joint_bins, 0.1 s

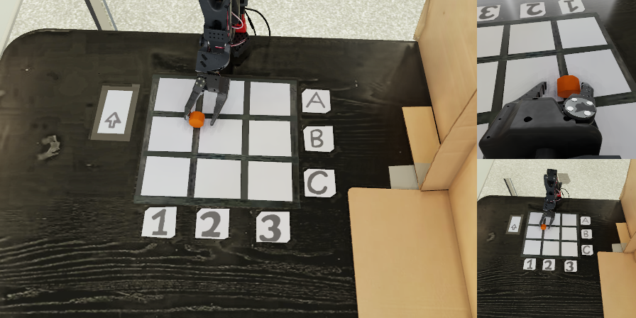R joints 4 5 82 -50 -87, 201 -18 21, 80 -4 -60, -6 -100 -1, 45. Camera 767 82 803, -52 -2 -85, -10 99 3

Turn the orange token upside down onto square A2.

128 127 128 129 128 101
